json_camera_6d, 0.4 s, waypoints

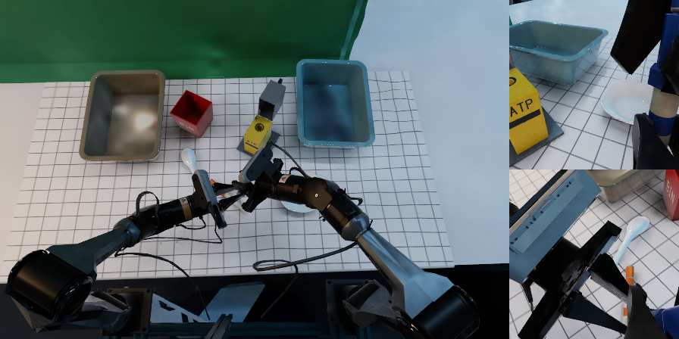R -32 23 710, -73 -11 68, 52 -72 45, 27. L -39 55 754, 90 -27 34, 38 88 -28, 15. Camera 878, 1 -33 -94
{"right": {"position": [-0.032, 0.023, 0.710], "rotation": [-0.442, -0.683, -0.582, 0.525, -0.723, 0.450], "gripper": 0.027}, "left": {"position": [-0.039, 0.055, 0.754], "rotation": [0.225, -0.386, -0.895, 0.379, 0.881, -0.285], "gripper": 0.015}}

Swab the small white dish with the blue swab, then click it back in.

{"right": {"position": [-0.030, 0.018, 0.696], "rotation": [-0.447, -0.680, -0.582, 0.517, -0.727, 0.452], "gripper": 0.028}, "left": {"position": [-0.048, 0.052, 0.764], "rotation": [0.248, -0.417, -0.874, 0.408, 0.864, -0.297], "gripper": 0.000}}
